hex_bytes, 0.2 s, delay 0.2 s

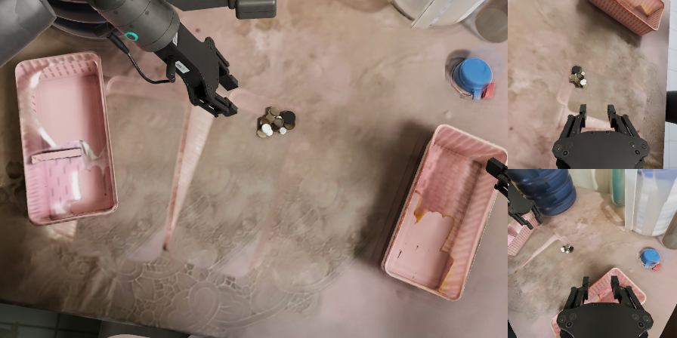R 348 647 143, -52 54 66, 84 21 50, 34. L 22 712 236, 56 79 -25, -1 -30 -95, 34. Camera 847, 7 98 19, 100 -8 0

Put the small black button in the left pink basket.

82B7BE8AE88E7CD7E48B28A27C88CD8A65BEAE78BA
